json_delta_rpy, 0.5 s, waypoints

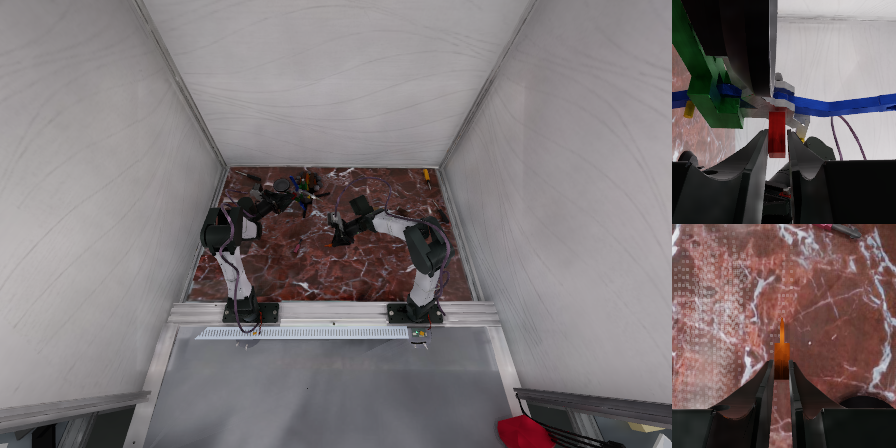R 264 0 70, -18 83 -52, 98 14 -10, 10. L 438 182 150, 71 -70 3, 2 6 100, 11. Camera -178 4 964, 51 -1 -86, 0 -100 1

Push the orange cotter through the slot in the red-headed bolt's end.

{"right": {"position": {"x": 39.2, "y": 0.0, "z": 32.5}, "rotation": {"roll": 4.7, "pitch": 15.1, "yaw": -5.2}, "grip": 0.00}, "left": {"grip": 0.00}}
